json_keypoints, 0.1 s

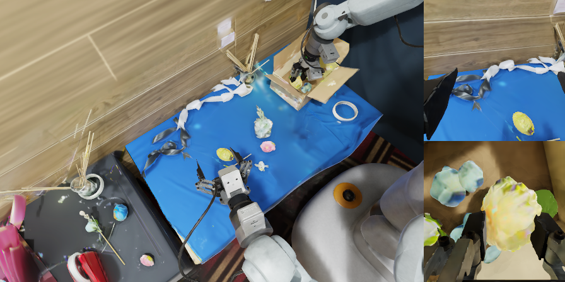R 550 -168 42, 9 11 -99, 37 92 13, 34. L 421 341 277, 93 -24 -27, -25 -97 -1, 92. Camera 192 471 897, 38 -22 -90, -61 -79 -6
{"right": {"points": [539.3, -181.4, 160.8, 539.8, -193.5, 38.3, 559.7, -143.4, 45.5]}, "left": {"points": [309.5, 369.1, 309.9, 407.5, 286.4, 276.4, 435.3, 395.1, 277.5]}}

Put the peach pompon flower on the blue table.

{"right": {"points": [536.3, -187.0, 208.3, 543.6, -182.9, 88.2, 550.9, -164.5, 90.9]}}
